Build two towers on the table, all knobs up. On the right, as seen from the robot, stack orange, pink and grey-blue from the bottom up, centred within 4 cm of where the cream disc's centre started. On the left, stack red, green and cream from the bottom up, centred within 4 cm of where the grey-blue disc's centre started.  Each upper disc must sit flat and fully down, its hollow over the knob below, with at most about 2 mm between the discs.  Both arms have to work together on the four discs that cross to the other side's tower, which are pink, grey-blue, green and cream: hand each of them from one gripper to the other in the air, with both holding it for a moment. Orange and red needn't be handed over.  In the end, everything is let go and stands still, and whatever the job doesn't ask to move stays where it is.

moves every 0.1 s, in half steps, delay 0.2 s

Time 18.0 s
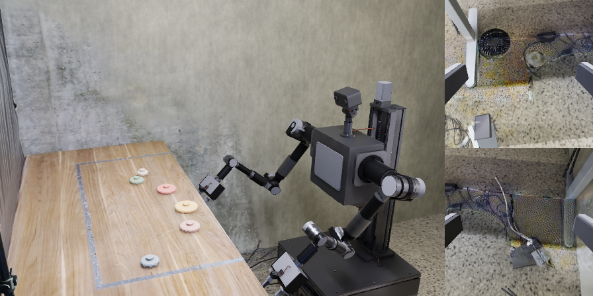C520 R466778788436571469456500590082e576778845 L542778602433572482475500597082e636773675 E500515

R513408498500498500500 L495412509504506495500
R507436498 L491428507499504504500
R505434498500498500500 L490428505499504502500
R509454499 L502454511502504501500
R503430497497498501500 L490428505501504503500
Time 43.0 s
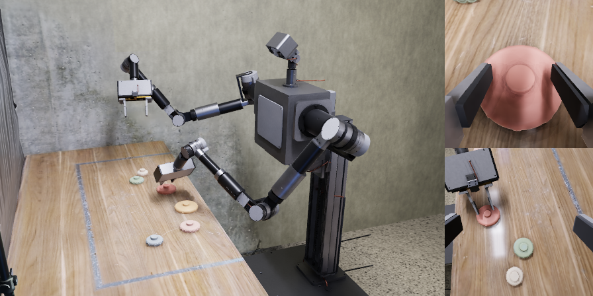C520 R406637724512570430402500483082e447657777 L439703694464570562586500551044e534691605 E500546

L499504502
L499504504e490486479
L499506504e487484476
L496506499
L499506502
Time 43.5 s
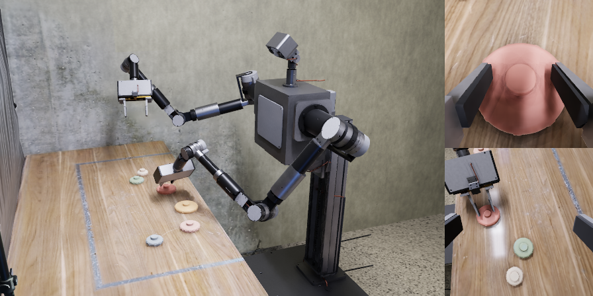C520 R406637724512570430402500483082e447657777 L439705695464570561586500551044e532689601 E500546

L499504502
hold
hold
hold
hold
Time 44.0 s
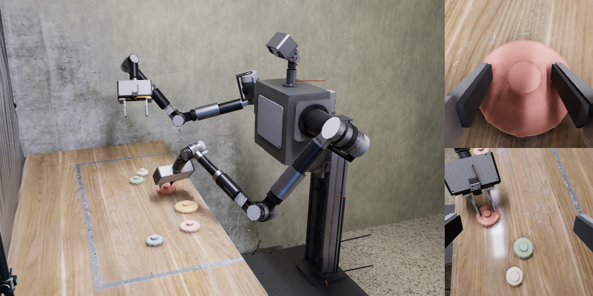C520 R406637724512570430402500483082e447657777 L438706695464570561586500551044e531688600 E500546

L501502503
L502504505
L503502503500500500460
L500500500500500500460
L500500500500500500477
L500498500500500500477
L500500500500500500477
L500484500
L500466500
L498440499
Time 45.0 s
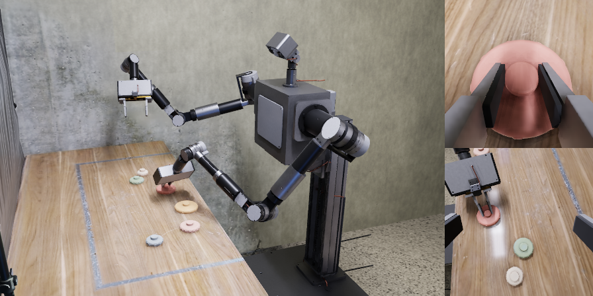C520 R406637724512570430402500483082e447657777 L439706695464571561586500551024e531687599 E500546

L499418502e465456491
L497446501e474468488
L496484499
hold
hold
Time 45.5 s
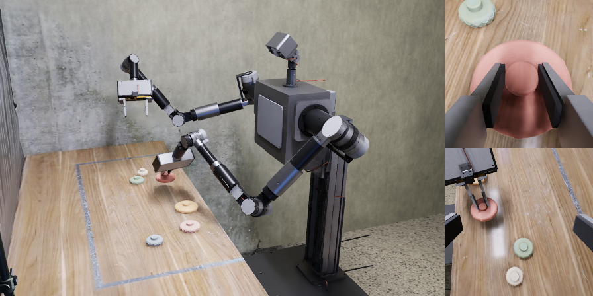C520 R406637724512570430402500483082e447657777 L438694695464571561586500551024e526682598 E500546

hold
L495500490498498499490e498498499
L478502460496496499490e498496493
L458504418494496500490e500496483
L443506377491494501490e501494473
L436506342489490500490e502494465
L438508313488490498490e504492461
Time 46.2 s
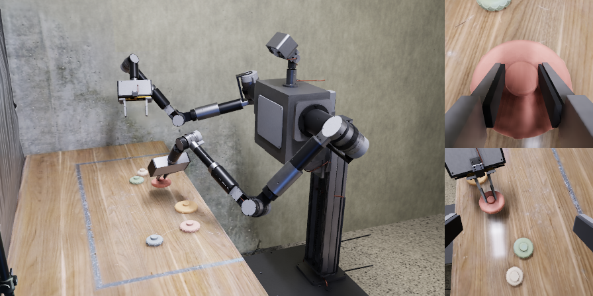C520 R406637724512570430402500483082e447657777 L433695684463573558585502552024e526682596 E500546

L448508293489492496490e505490457
L465508281491494495490e506488455
L482504276496494494490e509490452
L502502279499496496490e509488452
L519500290503498497490e510488455
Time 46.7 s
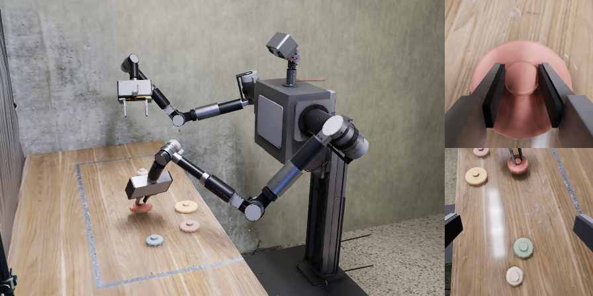C520 R406637724512570430402500483082e447657777 L421699626463580547582504557024e528680584 E500546

L535498311507500498490e509486458
L546496334509502499490e510486461
L550494357512504502490e509486465
L550492380513506505490e507486469
L548490403513504505490e508488473
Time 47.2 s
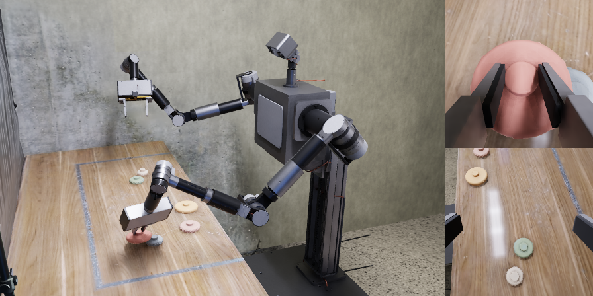C520 R406637724512570430402500483082e447657777 L431699579466578553584500554024e531677574 E500546

L541490428512504507490e506490479
L529492449508504507490e505494487
L517494472505502504490e503496492
L506496489e501498496
hold
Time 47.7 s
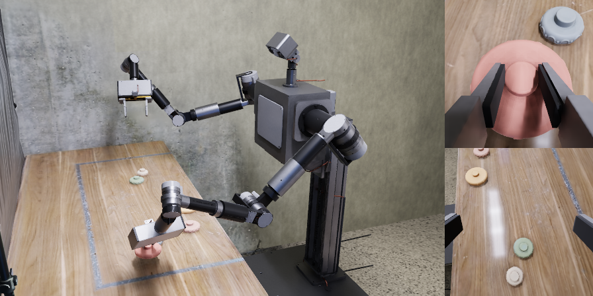C520 R406637724512570430402500483082e447657777 L441698562465571561586499551024e532675569 E500546

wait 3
L500502500
L501504498
L501506498
L501506498
L501506498
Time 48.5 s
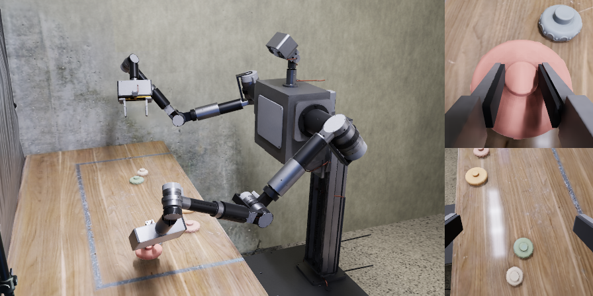C520 R406637724512570430402500483082e447657777 L441698561465571561586500551024e532675569 E500546

L503506499
L503506499
L501508498
L501508498
L501506498
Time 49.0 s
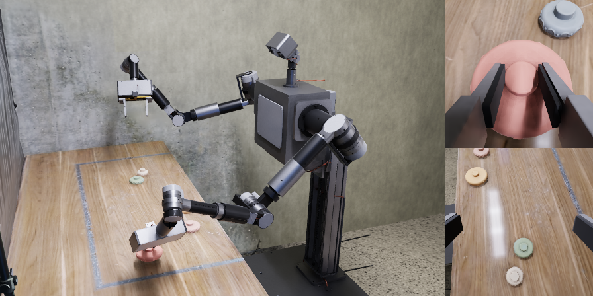C520 R406637724512570430402500483082e447657777 L441699561465571561586500551024e533675568 E500546

L501504498
L501506498
L501506498
L503506499
L503506499
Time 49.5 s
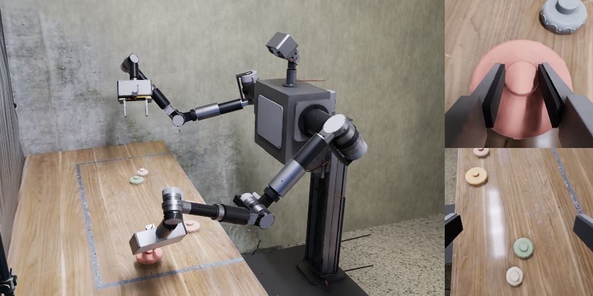C520 R406637724512570430402500483082e447657777 L442701560465571561586499551024e533676568 E500546

L501506498
L501506498
L501506498
L501506498
L501506498
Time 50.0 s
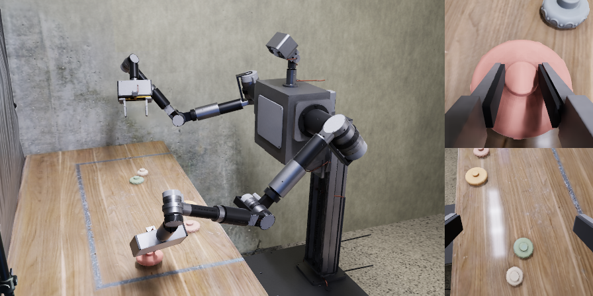C520 R406637724512570430402500483082e447657777 L442703560465571561586500551024e534676568 E500546

L501506498
L500506500
L500506500
L500506500
L502506501
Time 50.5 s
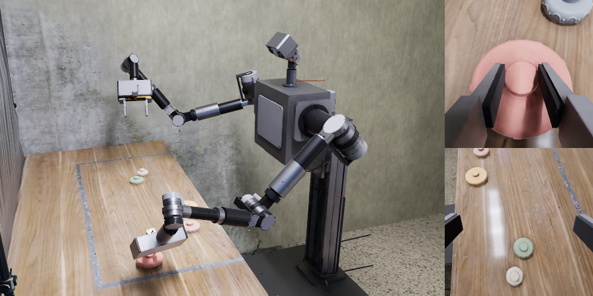C520 R406637724512570430402500483082e447657777 L442704560465571561586499551024e534677568 E500546

L502506501
L500506500
L500506500
L500506500
L500506500
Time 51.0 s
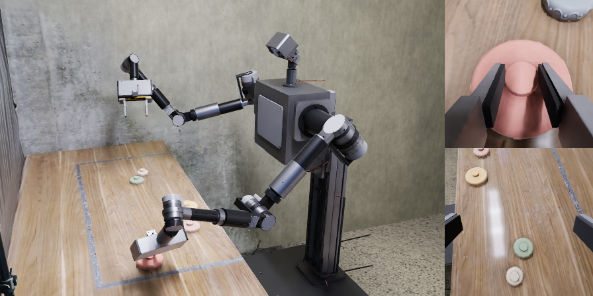C520 R406637724512570430402500483082e447657777 L442706560465571561586499551024e535677568 E500546

L500506500
L500504500
hold
hold
hold
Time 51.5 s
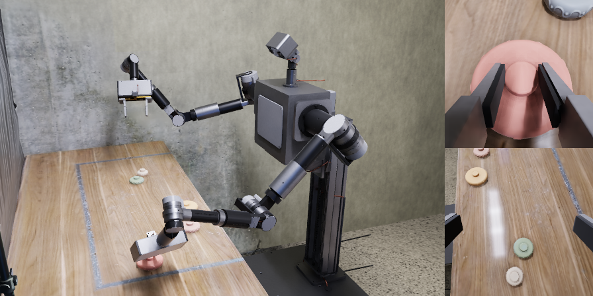C520 R406637724513570430402500483082e447657777 L442707560464571561586500551024e535678568 E500546

hold
L500496500500500500514
L500492500500500500514
L500494500500500500508
hold
L500478500
L500458500
L498440499
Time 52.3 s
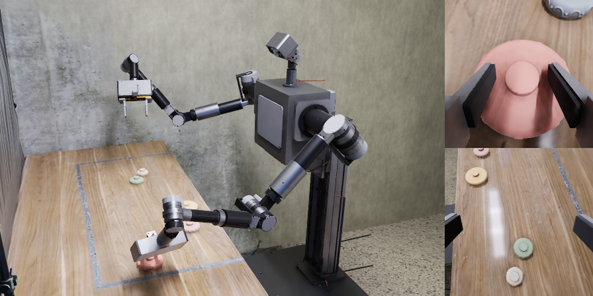C520 R406637724513570430402500483082e447657777 L442705560465571561586499551039e534677568 E500546

L498428499
L498454499
L498486499
hold
hold
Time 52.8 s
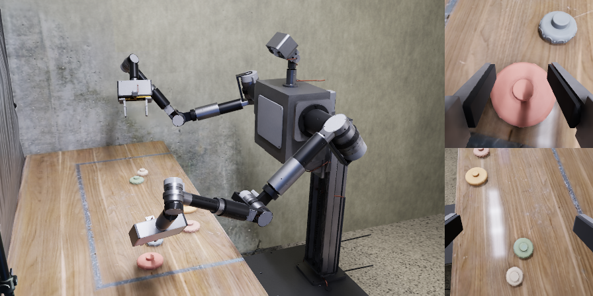C520 R406637724513570430402500483082e447658777 L442693559464571561586500551039e532673567 E500546

R494524493e508516496
R480590480498500499500e529560491
R472672471496500499500e559608485
R480736473e587636485
R499756485e600636488
R516730497503500497500e596612493
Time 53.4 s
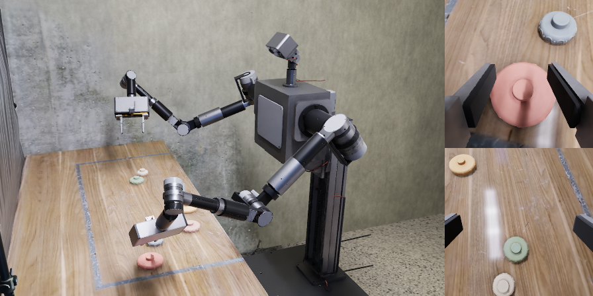C520 R401661720511569429402499483082e454670775 L442693559464571561586500551039e532673567 E500546

R520654503e567568497
R514562503e530528500
R504510500
hold
hold
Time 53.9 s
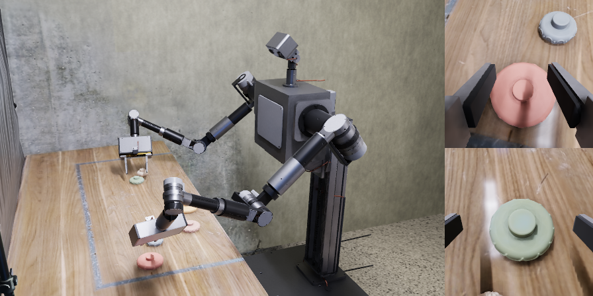C520 R403702719513570430402501483082e472692774 L442693559464571561586500551039e532673567 E500546

hold
R499510497
R496522492
R497526490
R502524490
R504526489
R502526488
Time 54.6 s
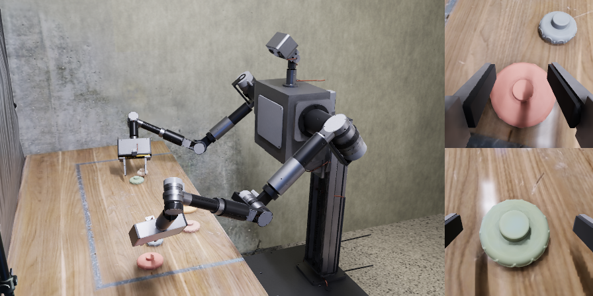C520 R402705717512570430401500483082e472692773 L442693559464571561586500551039e532673567 E500546

R503518492
R501512496
R501504498502500501460
R500500500502500501460
R500500500500500500460
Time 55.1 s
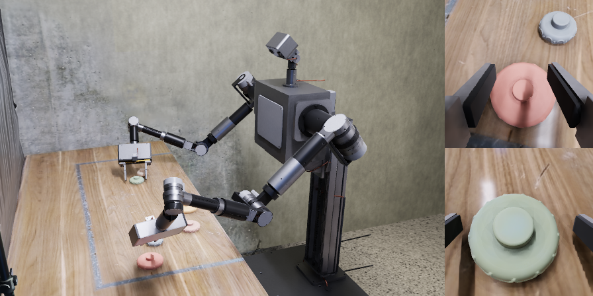C520 R403710716512570430401500483066e474694773 L442693559464571561586500551039e532673567 E500546

R500500500500500500460
R500498500500500500460
R500484500
R500466500
R500440500
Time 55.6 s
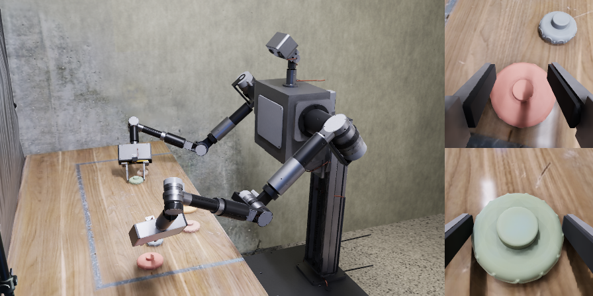C520 R403710716513571430402500483065e473693773 L442693559464571561586500551039e532673567 E500546

R498420499
R498448499
R498484499
hold
hold
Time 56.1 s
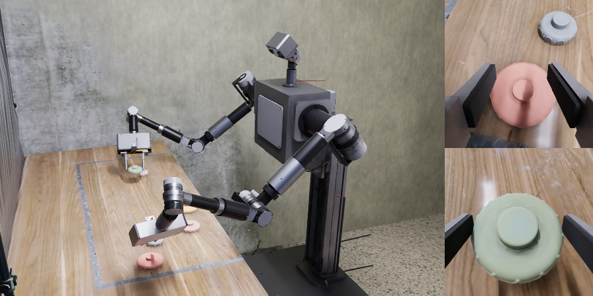C520 R403697716512571430402499483065e471689769 L442693559464571561586500551039e532673567 E500546

R511502457500498500490e507500481
R547504353501494498490e524500434
R603502246501486496490e545498389
R652490196500482500490e562492369
R601488320499488502490e539494421
R600484358499488502490e536490436
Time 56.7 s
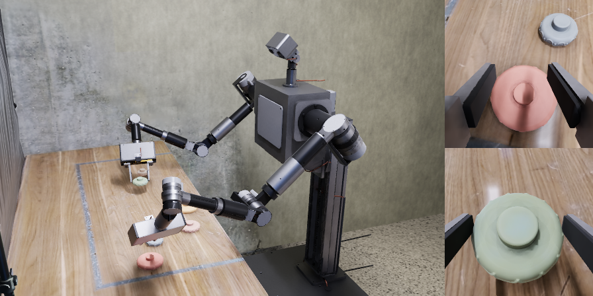C520 R421698672517571432403502477065e477690756 L441693560464571561586500550039e531673567 E500546

R593482370499492502490e533490444
R561486426499492502490e521492467
R511496487
hold
hold
